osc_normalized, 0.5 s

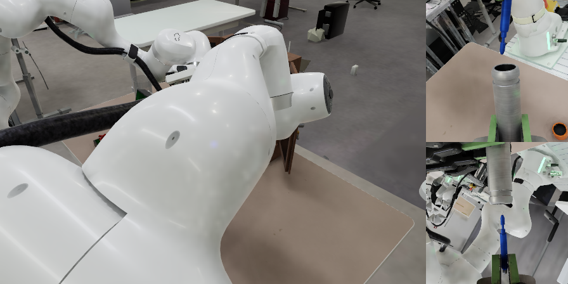R 308 -143 317, -28 87 -41, -72 -47 -51, 5. L 368 -119 215, -57 -67 -47, -65 72 -24, 22. Camera -81 -697 720, 54 61 -58, 75 -66 0

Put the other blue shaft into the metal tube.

[0.049, -0.020, -0.048, 0.174, 0.109, 0.124, 1.00, 0.000, 0.000, 0.000, 0.000, 0.000, 0.000, 1.00]
